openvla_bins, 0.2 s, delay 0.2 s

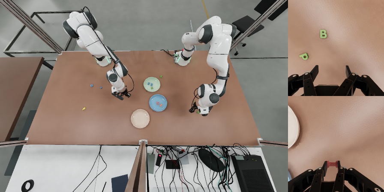R -180 -1 1022, 14 40 91, -84 -44 32, 32. L 498 122 977, 4 32 95, -66 72 -21, 75. Camera 1051, -1 -33 -94

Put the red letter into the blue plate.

148 128 127 122 122 111 1 145 133 130 128 128 128 213
